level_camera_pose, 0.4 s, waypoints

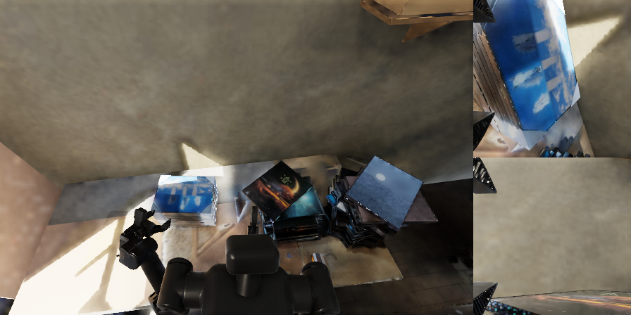R 90 1060 521, 8 -28 96, -1 96 28, 103. L -399 1096 479, 34 59 73, 91 0 -42, 103. Camera 1397, 0 78 63, 100 1 0
R523765380508472596499596528103 L400774370534559573591500458103

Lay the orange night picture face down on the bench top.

R524791379518500598500600500103
